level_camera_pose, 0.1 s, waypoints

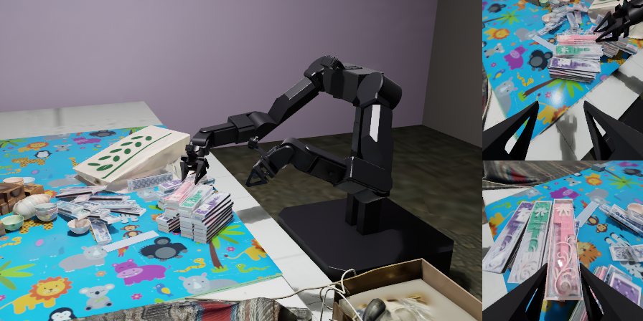R -196 719 1748, -21 62 -75, -96 0 27, 48. L 37 619 1515, -68 70 21, 29 0 96, 72. Camera 853, 0 34 94, 100 0 0
R451680687479562425404500527048 L509655629432570521529500596072

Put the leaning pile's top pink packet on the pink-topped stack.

R450679686479562425404500527068
